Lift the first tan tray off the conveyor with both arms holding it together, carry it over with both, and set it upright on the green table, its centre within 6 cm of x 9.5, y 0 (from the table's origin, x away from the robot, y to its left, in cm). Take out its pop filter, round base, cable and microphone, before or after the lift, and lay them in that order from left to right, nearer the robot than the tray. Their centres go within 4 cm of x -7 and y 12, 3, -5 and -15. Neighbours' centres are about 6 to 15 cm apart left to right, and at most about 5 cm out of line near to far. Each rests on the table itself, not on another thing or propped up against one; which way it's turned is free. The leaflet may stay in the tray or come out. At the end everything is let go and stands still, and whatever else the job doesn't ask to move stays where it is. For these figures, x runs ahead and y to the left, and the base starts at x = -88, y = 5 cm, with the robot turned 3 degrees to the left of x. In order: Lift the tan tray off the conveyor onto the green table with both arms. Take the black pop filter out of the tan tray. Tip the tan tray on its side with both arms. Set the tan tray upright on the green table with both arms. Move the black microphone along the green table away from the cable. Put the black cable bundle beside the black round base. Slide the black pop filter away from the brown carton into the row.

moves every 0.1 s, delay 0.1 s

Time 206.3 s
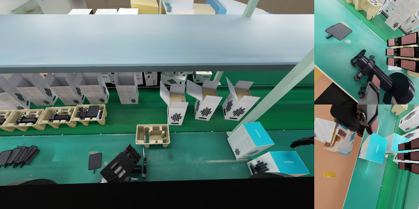C552 R670652285414546523544544578100e700539237 L458712299571570500506493400073e388643189 E500552

L501506500
L501506500
L500506500e513498499
L500505500e514498499
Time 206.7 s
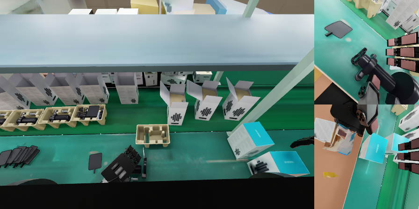C552 R670652285414546523544544578100e700539237 L458715299571570500506493400073e390643189 E500552

L500504500
L500504500
L500504500
L500503501e511499500
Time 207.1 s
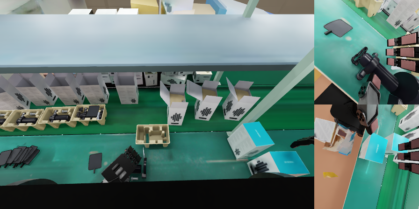C552 R670652285414546523544544578100e700539237 L458717299571570500506493400073e394642189 E500552

L500503501e512498499
L500503500
L500502500
L500502500
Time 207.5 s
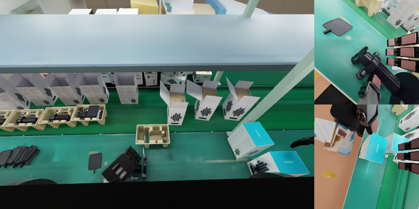C552 R670652285414546523544544578100e700539237 L458718299571570500506493400073e397642190 E500552

L500502500
L500502500e510498500
L500502500e512498500
L500502500
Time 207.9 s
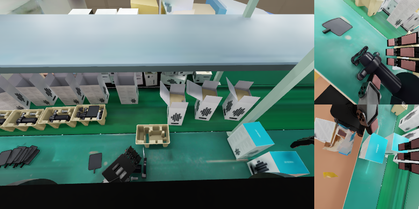C552 R670652285414546523544544578100e700539237 L458719300571570500506494400073e399642190 E500552

L501502500
L501503500
L500502500
L500502500
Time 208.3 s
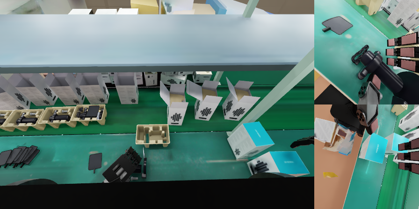C552 R670652285414546523544544578100e700539237 L458720299571570500506493400073e400642190 E500552

Le510498501
Le510498500
hold
hold
